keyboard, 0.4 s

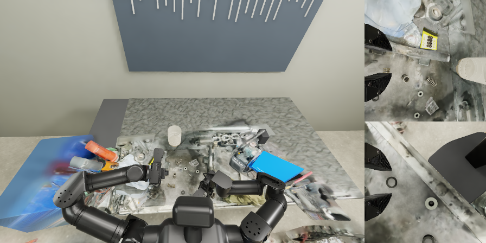R 183 1160 397, 0 100 0, -76 0 65, 41. L -101 969 458, 6 89 45, 100 -2 -8, 40. Camera 1199, 2 74 68, 100 -3 0

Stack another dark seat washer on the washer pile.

R> f8 e2 x1
